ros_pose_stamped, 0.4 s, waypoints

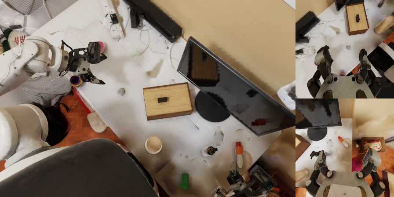R 456 -246 193, 79 12 -60, 12 -99 -3, 120. L 274 374 212, 63 -44 -64, -59 -81 -3, 86. Camera 200 -2 1041, 17 22 -96, 79 -61 0
right_pose: {position: {x: 0.4559, y: -0.2456, z: 0.1930}, orientation: {x: -0.893, y: -0.050, z: -0.445, w: 0.040}}
right_gripper: {position: 0.1202}
left_pose: {position: {x: 0.2742, y: 0.3739, z: 0.2116}, orientation: {x: 0.858, y: -0.288, z: 0.409, w: 0.119}}
left_gripper: {position: 0.0859}

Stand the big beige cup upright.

left_pose: {position: {x: 0.3019, y: 0.2287, z: 0.1844}, orientation: {x: 0.784, y: -0.490, z: 0.333, w: 0.188}}
left_gripper: {position: 0.0849}
